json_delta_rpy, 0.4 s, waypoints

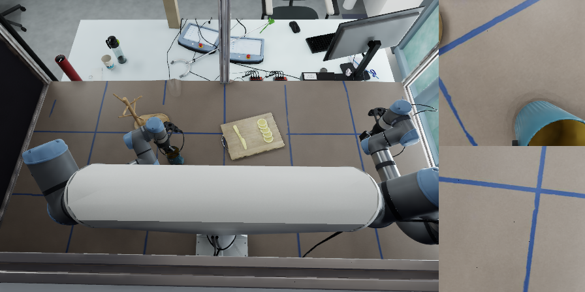R 458 -781 176, -6 -1 -100, 11 -99 0, 88. L 440 314 91, 1 0 -100, -49 -87 0, 7. Camera -189 -13 1516, 42 2 -91, 1 -100 -2

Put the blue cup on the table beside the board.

{"left": {"position": {"x": 0.0, "y": 0.4, "z": -3.2}, "rotation": {"roll": 0.1, "pitch": 0.0, "yaw": 0.1}, "grip": 0.00}}
